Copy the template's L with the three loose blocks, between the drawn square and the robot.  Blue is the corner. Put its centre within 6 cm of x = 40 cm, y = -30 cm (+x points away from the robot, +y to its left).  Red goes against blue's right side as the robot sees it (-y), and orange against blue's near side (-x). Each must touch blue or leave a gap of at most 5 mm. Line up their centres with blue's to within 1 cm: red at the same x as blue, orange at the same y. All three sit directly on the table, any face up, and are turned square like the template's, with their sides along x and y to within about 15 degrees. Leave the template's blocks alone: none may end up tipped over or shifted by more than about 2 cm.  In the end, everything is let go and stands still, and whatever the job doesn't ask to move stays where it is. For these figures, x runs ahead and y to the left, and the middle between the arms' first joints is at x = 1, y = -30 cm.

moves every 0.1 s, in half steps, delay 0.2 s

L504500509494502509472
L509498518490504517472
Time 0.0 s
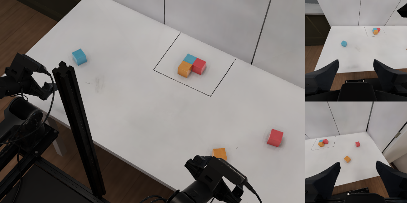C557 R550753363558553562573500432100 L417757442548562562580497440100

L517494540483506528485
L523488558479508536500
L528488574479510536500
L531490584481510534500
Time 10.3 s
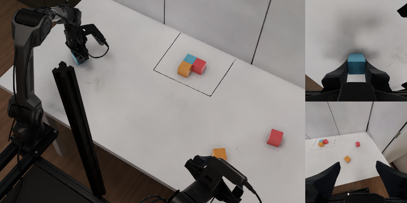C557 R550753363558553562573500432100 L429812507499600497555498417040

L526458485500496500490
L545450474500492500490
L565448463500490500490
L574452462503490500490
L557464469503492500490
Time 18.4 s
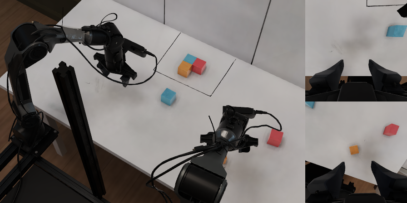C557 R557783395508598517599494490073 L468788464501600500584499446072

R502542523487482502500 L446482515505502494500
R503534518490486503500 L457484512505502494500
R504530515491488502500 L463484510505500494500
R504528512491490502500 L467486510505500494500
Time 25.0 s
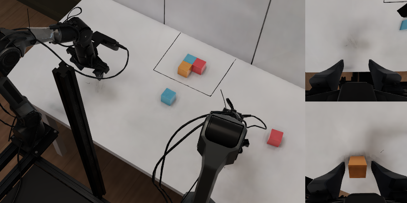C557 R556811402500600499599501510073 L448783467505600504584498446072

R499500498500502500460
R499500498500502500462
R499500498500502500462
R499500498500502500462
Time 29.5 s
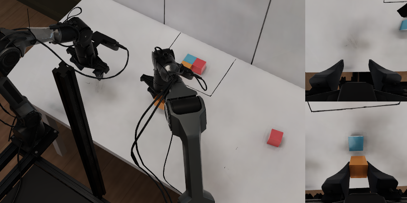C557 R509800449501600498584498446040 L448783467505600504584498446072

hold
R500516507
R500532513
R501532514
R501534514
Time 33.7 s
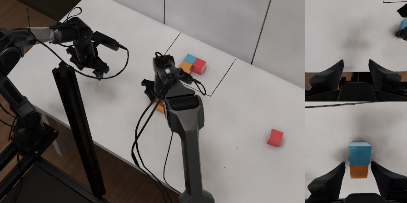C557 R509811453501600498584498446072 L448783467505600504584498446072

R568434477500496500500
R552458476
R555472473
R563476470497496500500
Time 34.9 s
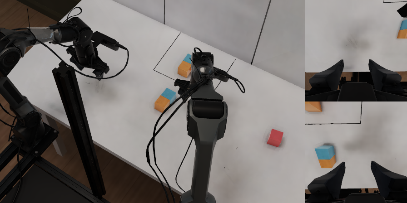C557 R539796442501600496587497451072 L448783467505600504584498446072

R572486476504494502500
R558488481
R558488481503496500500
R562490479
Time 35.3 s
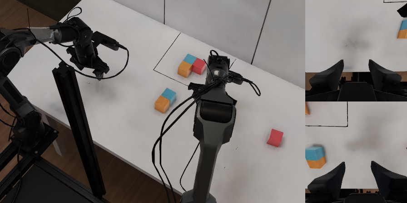C557 R551795438501600497589498454072 L448783467505600504584498446072

R569490475501494502500
R557490479
R557490479502496503500
R563490477502494503500
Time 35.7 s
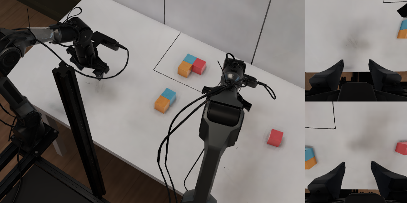C557 R562795435501600497590498455072 L448783467505600504584498446072

R574490475504494502500
R556490481
R555492483503496500500
R562492483503496500500
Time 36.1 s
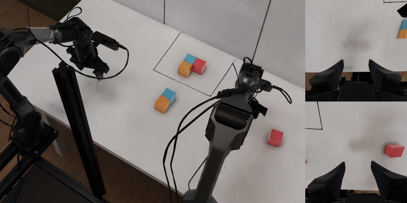C557 R573795430500600497591498458072 L448783467505600504584498446072

R573494480504494502500
R560498483
R557504482500496503500
R558506481500496503500
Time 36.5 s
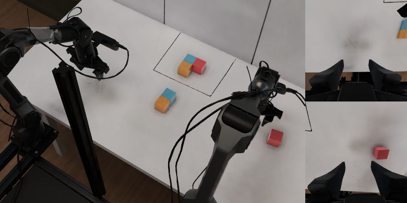C557 R585794426501600499592498460072 L448783467505600504584498446072

R562508479500496503500
R554506479498496504500
R542508483
R532510489
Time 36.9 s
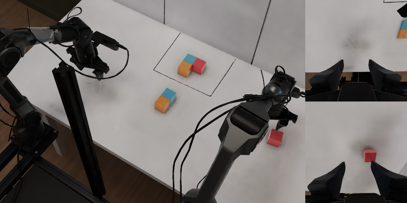C557 R596796423502600499593498463072 L448783467505600504584498446072

R524512489
R520510493501498504500
R514508495
R512506499
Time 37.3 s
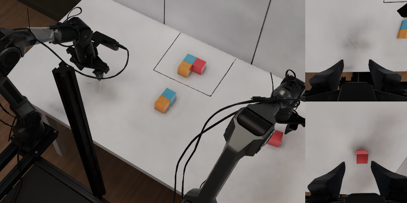C557 R602798421501600498593498464072 L448783467505600504584498446072

R512504499
R513504500
R512504499
R506504501
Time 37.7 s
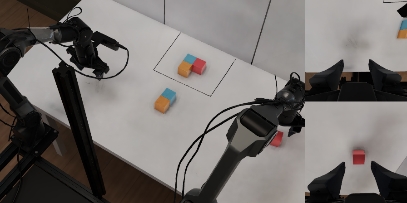C557 R605799419501600498594499465072 L448783467505600504584498446072

hold
R499500506
R496498505
R496498505
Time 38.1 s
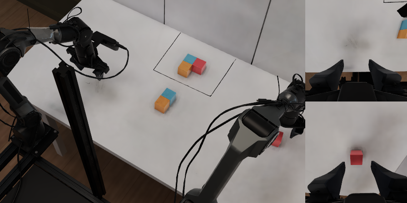C557 R606800419501600498594499465072 L448783467505600504584498446072

R496498505
R496498505
R496498505
R496498505
R496498505
R498498504
hold
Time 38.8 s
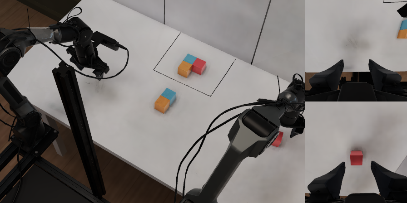C557 R606800419501600499594499465072 L448783467505600504584498446072

hold
hold
hold
R495520496
R494536495500502500500
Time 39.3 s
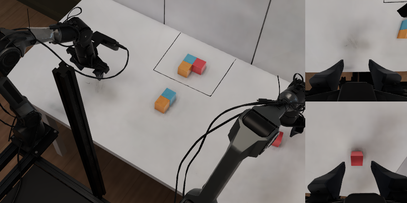C557 R606799420500600499594500465072 L448783467505600504584498446072

R494540495
R496542498500504500500
R500536500
R501530502
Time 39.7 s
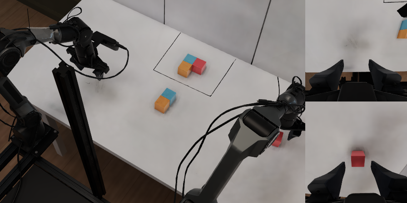C557 R605804418499600498593501464072 L448783467505600504584498446072

R500526500
R498520501
R500520500
R500522500
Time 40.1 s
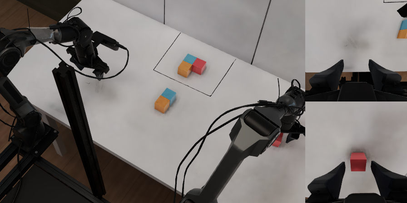C557 R605808418498600498593501464072 L448783467505600504584498446072

R500524500
R500520500
R500514500
R498508501
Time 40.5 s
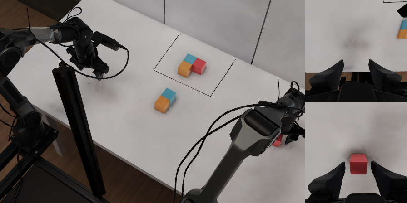C557 R605810418499600498593501464072 L448783467505600504584498446072

R498506501
R500506500
R500506500
R500504500
R500504500
R500506500
R500506500
R500504500
R500504500
R498506501
R500506500
R500506500
R500504500
R500504500
R498506501
R500506500
R500506500
R500504500
R500504500
R500506500
R500506500
R500506500
R500504500
R498506501502502499460
R498504501502502499460
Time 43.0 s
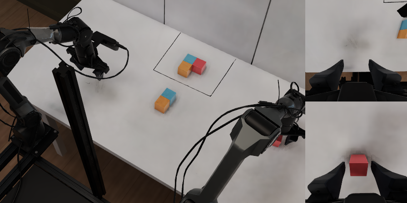C557 R605811418499600498593501464072 L448783467505600504584498446072

R500504500502502499460
R500502500500502500461
R500502500500502500462
R500502500502502499462
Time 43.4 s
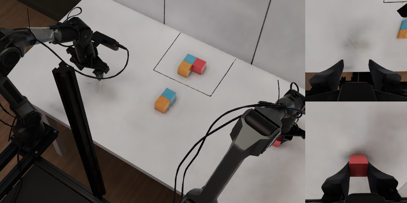C557 R605811418499600498593501464040 L448783467505600504584498446072

R489482506502498499490
R480462510500496500490
R457452520500482500490
R438444531502470499490
R442452529502470499490
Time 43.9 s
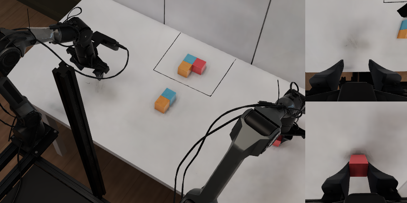C557 R604810418499600498594500465040 L448783467505600504584498446072

R434462529502466499490
R427466530500464500490
R438472524500468500490
R432472526499466498490
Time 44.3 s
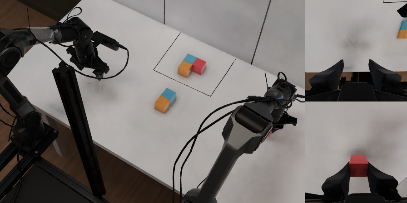C557 R594804424499600499598500481040 L448783467505600504584498446072

R427474530499464498490
R437478523499468498490
R434478525502466499490
R428480527502464499490
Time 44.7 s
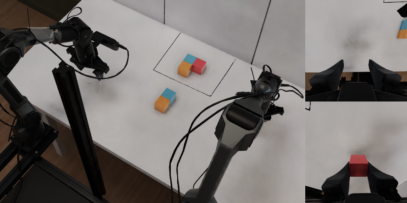C557 R583801429499600499600501499040 L448783467505600504584498446072

R440480523502468499490
R435482527500466497490
R429482529499464498490
R438482524499468498490
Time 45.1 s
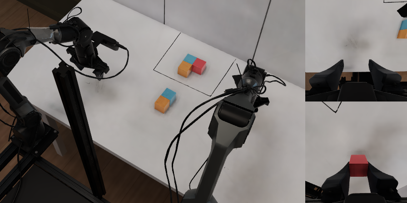C557 R572800434499600499599501517040 L448783467505600504584498446072

R436480528500466497490
R432482533502462496490
R443486528502468496490
R439490529500466497490
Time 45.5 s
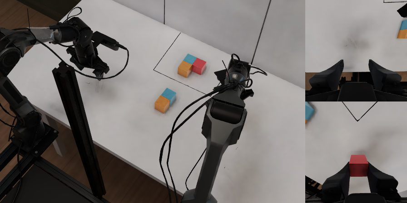C557 R561798438498600499594502534040 L448783467505600504584498446072

R433492531499462498490
R442494526499466498490
R438496527499466498490
R432498529500464497490
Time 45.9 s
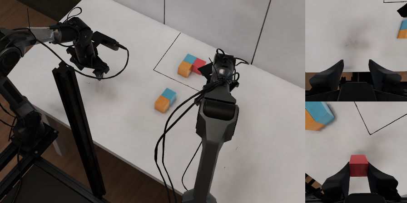C557 R550797444499600500586501551040 L448783467505600504584498446072

R442498526500468497490
R439498526500466497490
R445498524498468497490
R450498523498472497490
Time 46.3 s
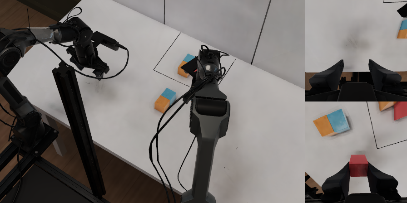C557 R539797448498600500575501566040 L448783467505600504584498446072

R460498517498476497490
R468500514500480497490
R476500511500482497490
R479502508500484497490
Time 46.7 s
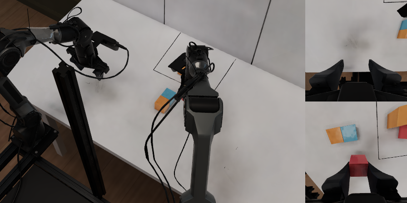C557 R531798452498600499566502575040 L448783467505600504584498446072

R482500509500486497490
R483500508500488497490
R483500508500488497490
R485500506500488497490
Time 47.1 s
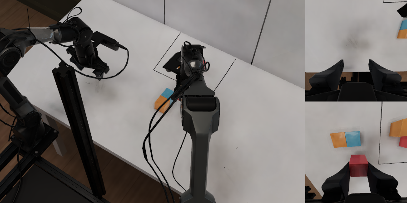C557 R528799453498600499560502580040 L448783467505600504584498446072

R485498506500490497490
R491498504500492497490
R496496501499494496490
R500494500
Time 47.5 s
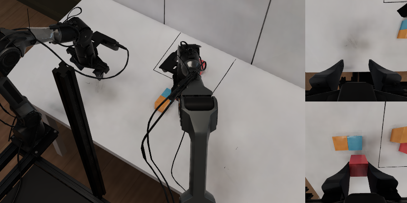C557 R525800454498600499557502582040 L448783467505600504584498446072

R500494500
R500494500
R500494500
R500496500
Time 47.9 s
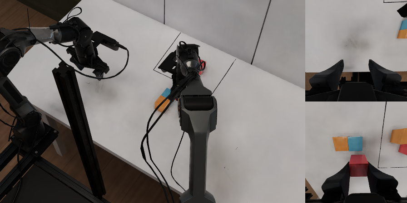C557 R525800455499600499556501583040 L448783467505600504584498446072

hold
hold
hold
R496518498
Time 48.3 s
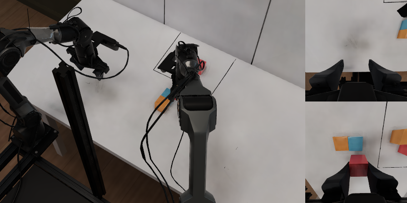C557 R525800455500600499555501584040 L448783467505600504584498446072

R494534495
R494536495
R493540498
R495538504
R496534505
R497526502
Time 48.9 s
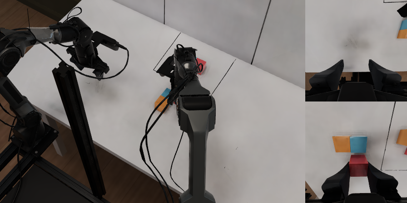C557 R524804453500600497554502584040 L448783467505600504584498446072

R497524502
R495522504
R494524505
R495522504
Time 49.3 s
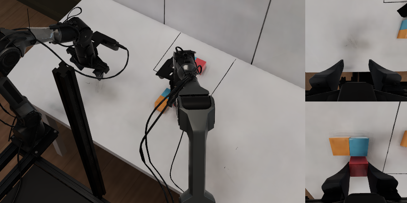C557 R523807453500600498553502585040 L448783467505600504584498446072

R495520504
R494520505
R496516505
R496512505
